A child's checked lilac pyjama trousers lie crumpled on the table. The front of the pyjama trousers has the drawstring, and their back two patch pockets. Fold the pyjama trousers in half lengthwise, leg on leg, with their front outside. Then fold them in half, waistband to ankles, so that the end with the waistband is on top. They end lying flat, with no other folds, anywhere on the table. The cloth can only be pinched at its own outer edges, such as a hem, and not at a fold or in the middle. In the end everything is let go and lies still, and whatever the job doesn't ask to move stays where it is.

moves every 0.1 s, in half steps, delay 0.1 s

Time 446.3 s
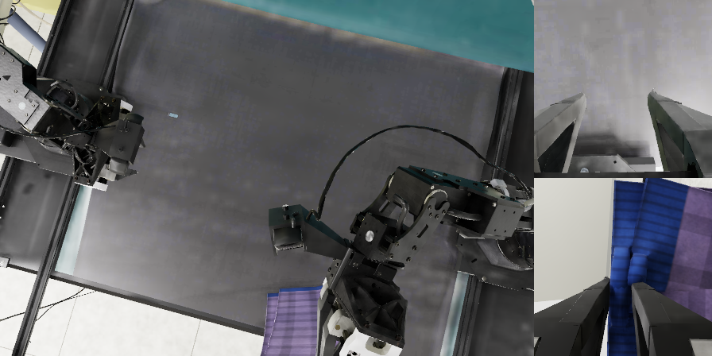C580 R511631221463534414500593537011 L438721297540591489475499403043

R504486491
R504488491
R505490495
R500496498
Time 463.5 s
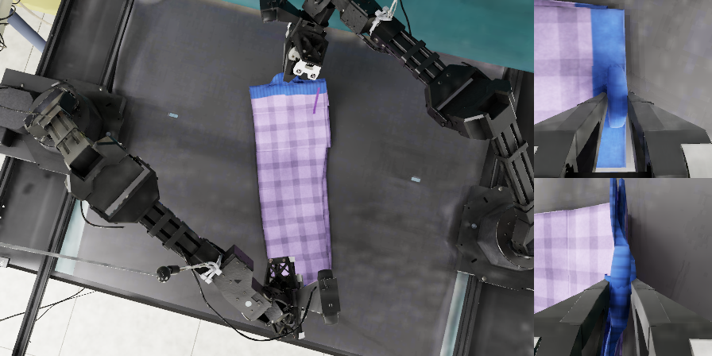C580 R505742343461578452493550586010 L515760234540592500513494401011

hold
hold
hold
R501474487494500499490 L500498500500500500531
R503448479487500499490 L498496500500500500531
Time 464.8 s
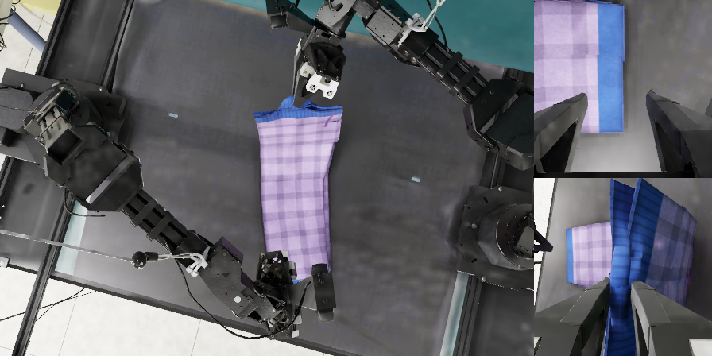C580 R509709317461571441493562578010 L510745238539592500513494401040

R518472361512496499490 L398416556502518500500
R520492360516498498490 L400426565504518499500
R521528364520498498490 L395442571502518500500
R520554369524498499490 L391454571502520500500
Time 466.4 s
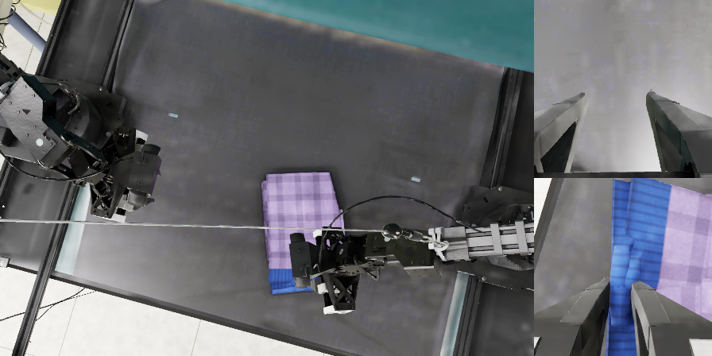C580 R517745240457586474489523597010 L445721284543590488479497402040

R518584478517496494490 L485524505508506506500
R517572486515496493490 L490522502508504506500
R517558494513496493490 L492522500508504506500
R516550498511496493490 L491522498505504505500
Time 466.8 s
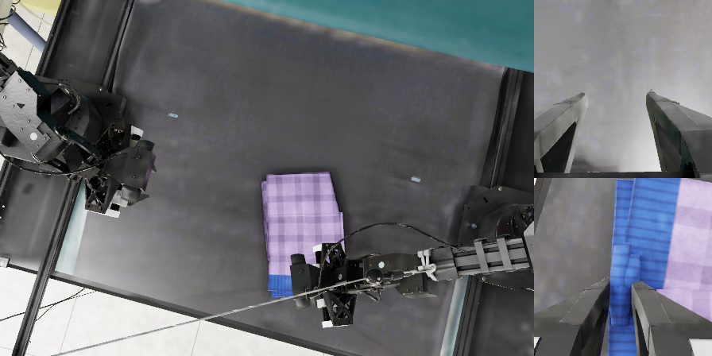C580 R518753236456588481489516598010 L444721285543590488478498403040

R515544501506496492490 L493520497505504505500
R515540501505496493490 L494520499505504505500
R516536500505498493490 L496518499505502505500
R515534503505498493490 L496512499
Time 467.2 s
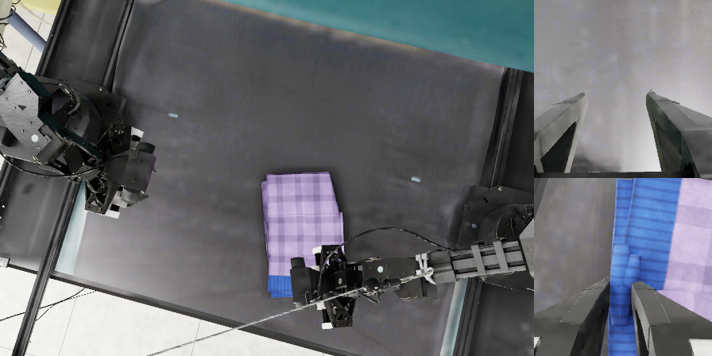C580 R518755235456588482488514598010 L443722285541590489477499403040

R515536503504498491490 L498506498
R516538500504498491490
R512528499503498493490
R508516500
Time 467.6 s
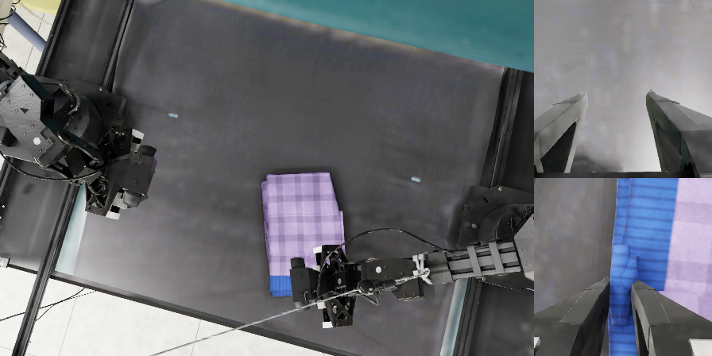C580 R519758236458589483488513598010 L443724285540591490476500403040

R504508499
R502504502
hold
hold
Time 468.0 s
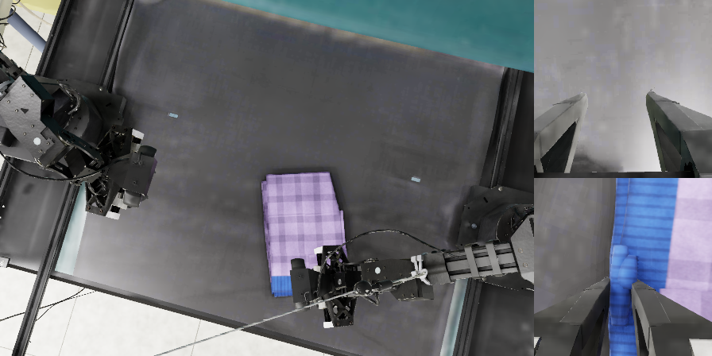C580 R520759236460590483488513598010 L443724285540591490476500403040

hold
hold
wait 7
R500498500500500500532
R500498502500500500532
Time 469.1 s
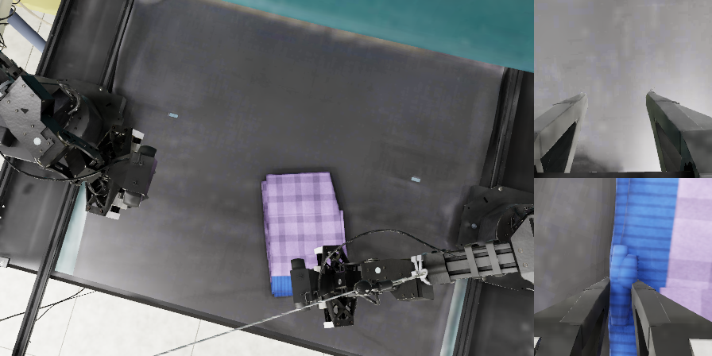C580 R520759236460590483488513598014 L443724285540591490476500403040

R502494500500500500524
R502492502500500500505
R509470504
R516446507
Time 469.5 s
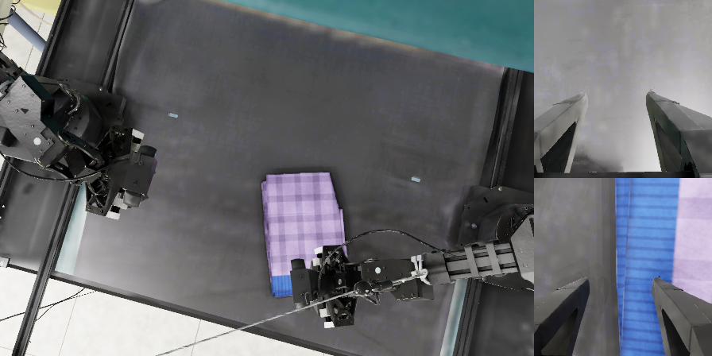C580 R520759236460590483487513598041 L443724285540591490476500403040

R531414511
R549394520501500504500
R572398527503502503500
R585410530505502503500
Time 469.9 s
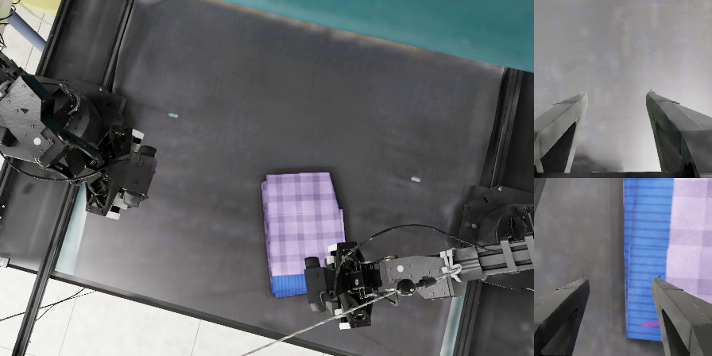C580 R527746237460590483487512598041 L443724285540591490476500403040

R585432530
R579448525504500501500
R564466519
R550478513504500499500
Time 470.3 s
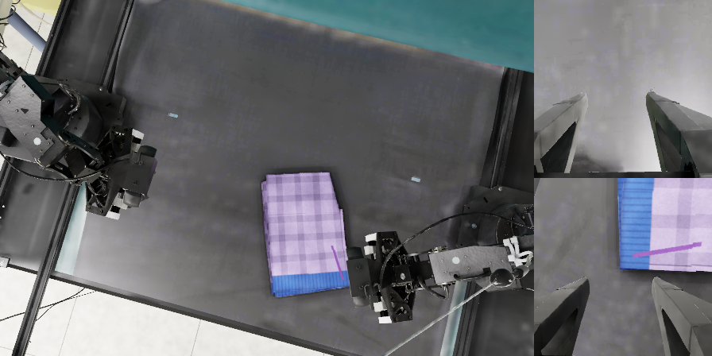C580 R541734242459590486487510599041 L443724285540591490476500403040

R531486510
R521494503
R510498500
R505498497
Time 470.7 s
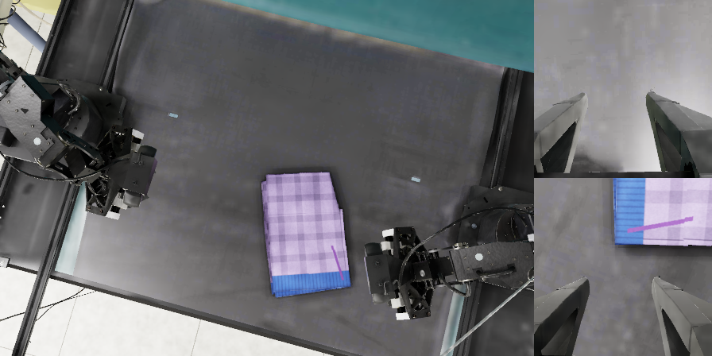C580 R547731244459590487487508599041 L443724285540591490476500403040

hold
R503500497
hold
hold
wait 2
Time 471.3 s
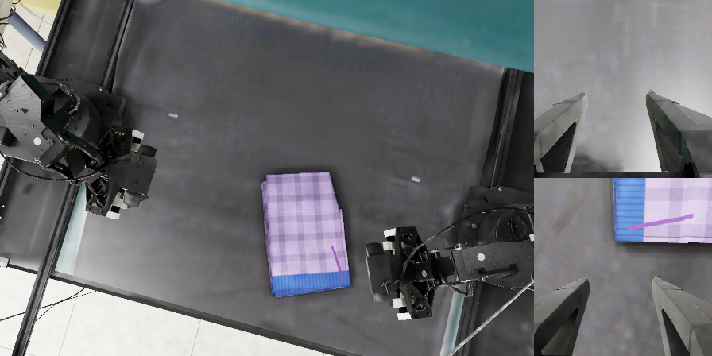C580 R547731244459591487487508599041 L443724285540591490476500403040

hold
hold
hold
hold
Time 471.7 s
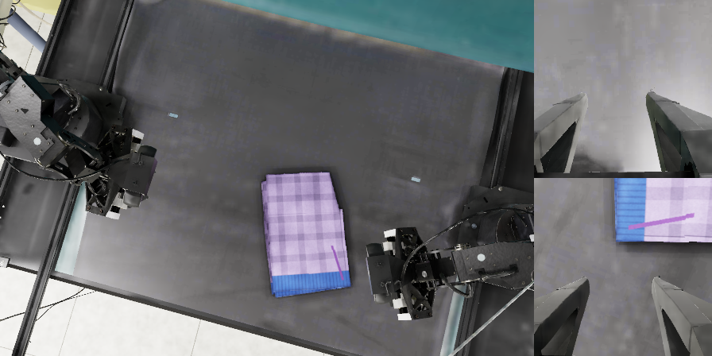C580 R548731244460591487487508599041 L443724285540591490476500403040

hold
hold
hold
hold
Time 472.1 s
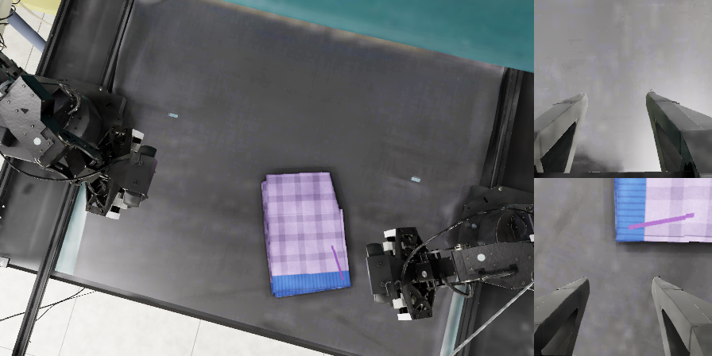C580 R548731244460591487487508599041 L443724285540591490476500403040

done
